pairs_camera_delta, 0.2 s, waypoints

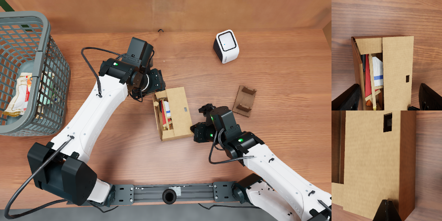R 106 72 739, -53 -7 85, 85 2 53, 0. L -33 -82 676, 36 4 93, 91 -26 -33, 54. Camera 793, 0 -33 -95

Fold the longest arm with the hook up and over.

R: position x=+3 y=+4 z=+6 rotation rx=-1.0 ry=+1.3 rz=-0.5 | L: position x=+25 y=+0 z=+16 rotation rx=-2.5 ry=-4.2 rz=+0.4 grip=+1
